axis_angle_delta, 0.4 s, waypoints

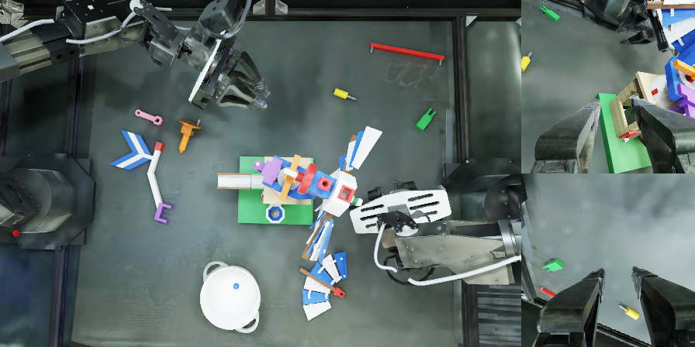R 35 -238 78, 36 -22 -90, -24 92 -32, 23. L 178 6 172, -38 -85 -36, -85 18 49, 28. Camera 2 -4 694, 9 2 -100, 1 -100 -2

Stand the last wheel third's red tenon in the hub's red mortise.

right position: -2.5 4.1 0.0; rotation: 0.11 -0.06 0.99 18.1; gripper: 2.3
left position: 0.0 0.0 0.0; gripper: 2.8
